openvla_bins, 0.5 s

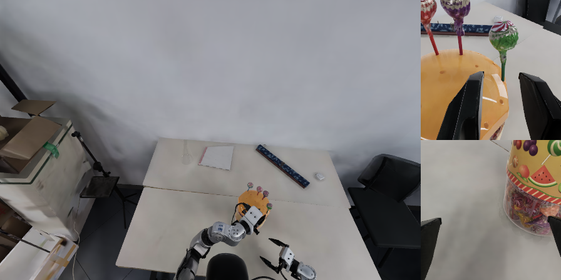R 249 480 872, -77 -29 57, 60 -62 50, 81. L 212 307 828, 76 -25 60, 62 59 -52, 25. Camera 1064, 3 -69 -72

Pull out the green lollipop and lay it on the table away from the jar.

128 128 128 128 128 128 255 150 128 146 128 127 127 52
